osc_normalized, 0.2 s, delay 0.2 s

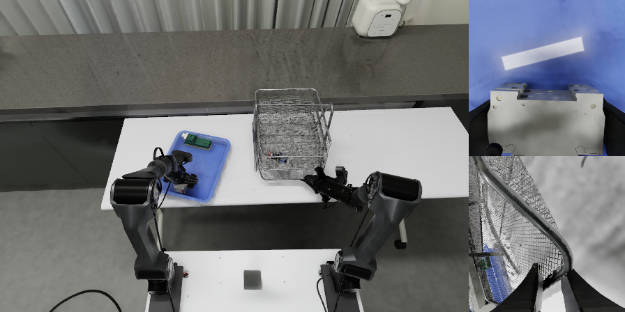R 342 -234 42, 67 53 -52, -42 -31 -85, 14. L 350 263 25, 22 -7 -97, -28 -96 1, 75. Camera -165 43 956, 56 1 -83, -1 -100 -2

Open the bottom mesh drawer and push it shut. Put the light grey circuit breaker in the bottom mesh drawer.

[-0.054, 0.008, 0.000, 0.000, 0.000, 0.000, 1.00, -0.013, -0.063, 0.075, -0.001, 0.002, -0.021, 0.33]
